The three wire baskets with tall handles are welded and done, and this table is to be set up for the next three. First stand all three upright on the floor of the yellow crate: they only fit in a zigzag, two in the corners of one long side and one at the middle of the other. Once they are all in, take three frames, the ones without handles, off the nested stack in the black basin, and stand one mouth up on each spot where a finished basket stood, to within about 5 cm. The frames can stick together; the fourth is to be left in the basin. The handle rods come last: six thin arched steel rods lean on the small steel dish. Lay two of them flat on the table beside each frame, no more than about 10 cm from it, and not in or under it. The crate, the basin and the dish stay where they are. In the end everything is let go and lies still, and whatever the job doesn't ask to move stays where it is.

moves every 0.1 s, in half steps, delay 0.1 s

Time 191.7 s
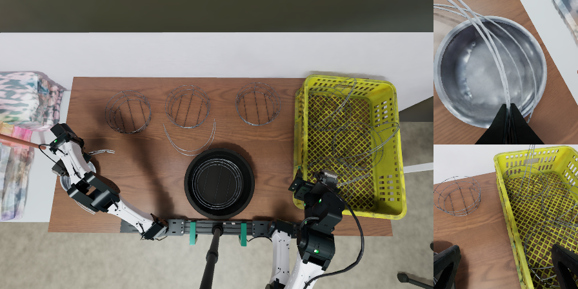C577 R586692266525559577595499469090 L345754279455583468418475551003

L499504498
L499506498
L499504498
L499504498
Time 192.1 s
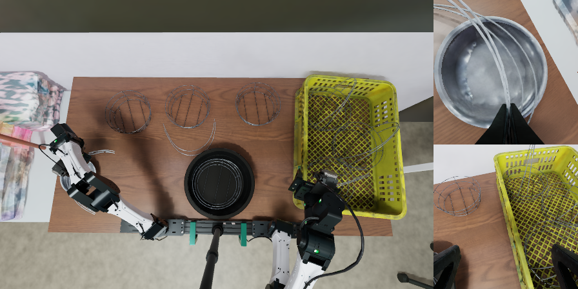C577 R586692266525559577595499469090 L346754278455583467418476552003

L500504500
L500504500
L500504500
L500504500
L500504500
L500504500
L500504500
L523498503499508498498
L545492505498518496498
L599478508496536491498
L640456519496552486498
L667440532499568483498
L672442532500574480498
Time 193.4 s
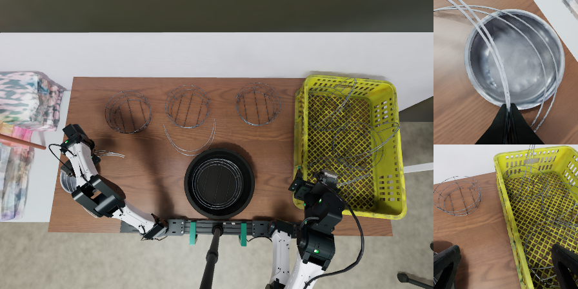C577 R586692266525559577595499469090 L363749280453584474429481568003

L671456524497584477498
L673466521494590476498
L675476520492598475498
L677482519490604476498
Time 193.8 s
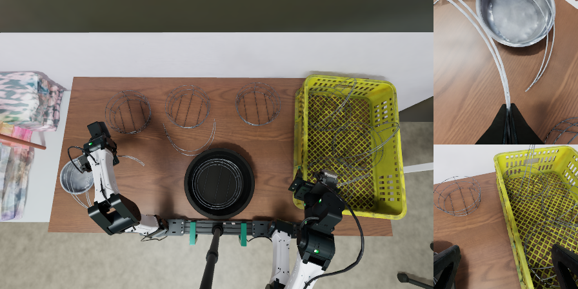C577 R586692266525559577595499469090 L389740284453588495463486592003

L677496515489610479498
L678506512487614479498
L676512511487616484498
L677514513489618485498
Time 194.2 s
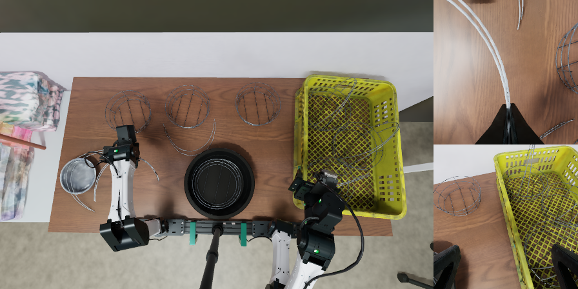C577 R586692266525559577595499469090 L416737288463592515517491598003

L675516509490618487498
L672516508491618489498
L674514505492620492498
L675514503495620493498
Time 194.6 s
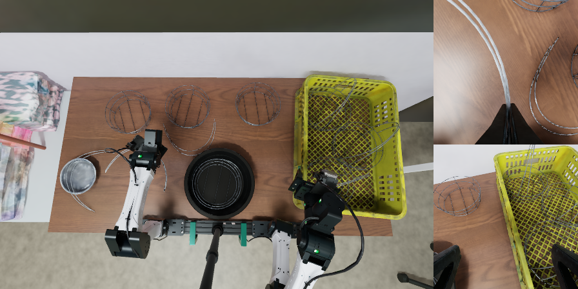C577 R586692266525559577595499469090 L445737293484594531574491566003

L676514500497620493498
L677514497498620494498
L680516500498620496498
L687512506502620495498
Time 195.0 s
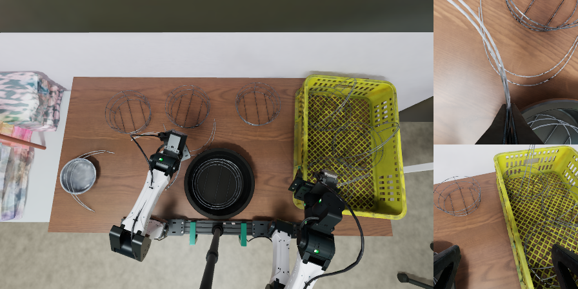C577 R586692266525559577595499469090 L472739295505594535598490514003

L689502512508616492498
L690496509511614491498
L691496505514612492498
L690498503514610492498
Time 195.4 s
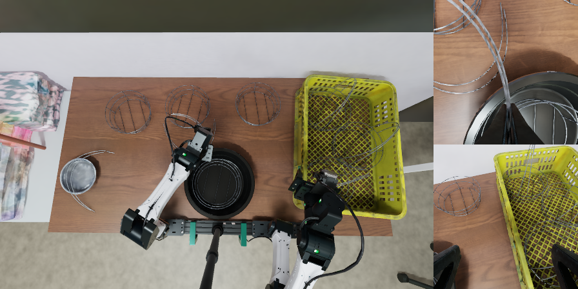C577 R586692266525559577595499469090 L497739300522592533594489466003

L690502498517608489498
L689506497519606488498
L690510488521602487498
L691512485520598485498
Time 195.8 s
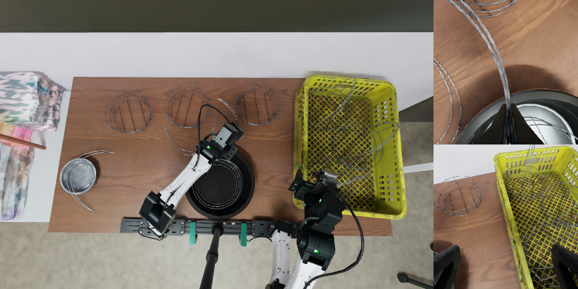C577 R586692266525559577595499469090 L530741303541588524561493421003

L690512483521592483498
L688514482521586483498
L663528480517574484498
L640544478514566488498
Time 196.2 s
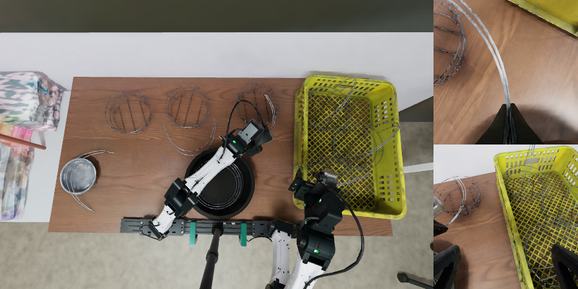C577 R586692266525559577595499469090 L555744305553583517531499405003

L588580483507548491498
L549606488503534492498
L521620487498522494498
L502638480494518500498
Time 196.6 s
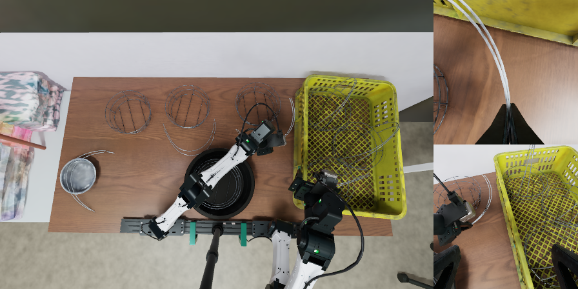C577 R586692266525559577595499469090 L567755307559579514516506401003

L494636476490514502498
L493624477488512503498
L493590477490510502498
L497562477491510499498
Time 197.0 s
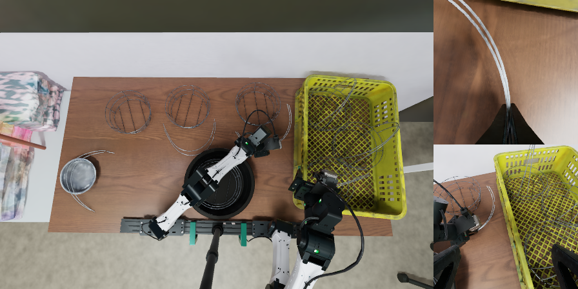C577 R586692266525559577595499469090 L566773307558581512514505401003

L499540477491510499498
L499532477491510499498
L499530477491510499498
L499530477491510499498
L499528477490510498498
L500528478490508498498
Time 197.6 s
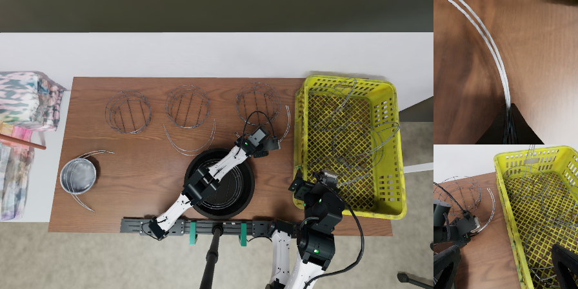C577 R586692266525559577595499469090 L566773307558580512513505401003

L498528479491508499498
L499526481491506499498
L499522483494504500514
L500518485494502500513
